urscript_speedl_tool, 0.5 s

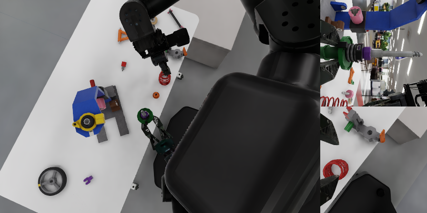R 28 831 338, 26 96 7, 26 -1 -96, 60. L -59 846 102, -55 -1 84, 84 -2 55, 26. Camera 958, 0 98 18, 100 0 0

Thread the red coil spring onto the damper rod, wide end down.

speedl(in_tool([-0.025, 0.033, -0.006, 0.04, -0.01, -0.12]), a=5) # right
rq_move(94) # right
speedl(in_tool([0.000, 0.000, 0.000, 0.00, 0.00, 0.00]), a=5) # left
rq_move(255) # left
